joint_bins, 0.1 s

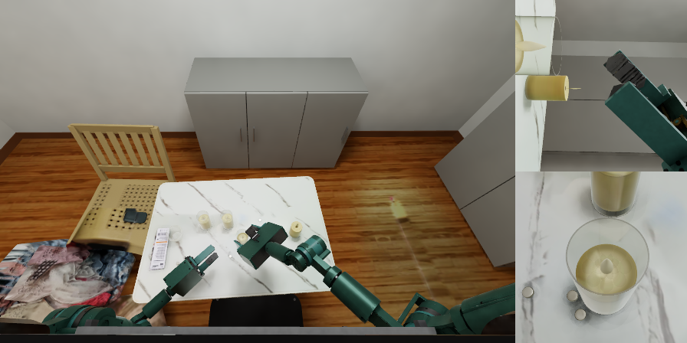R joints -95 105 69 -73 -8 29 -10, 360 39 160, 50 50 -71, 70 -71 -1, 80. L joints 72 100 -108 16 43 -82 -80, 299 162 142, 71 -70 -1, 1 0 100, 80. Torso joints 137. Base. Camera 60 0 981, 59 0 -81, 0 -100 1

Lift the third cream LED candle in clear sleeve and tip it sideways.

130 128 128 135 128 124 128 255 128 128 128 128 128 128 128 255 128 128 128 128
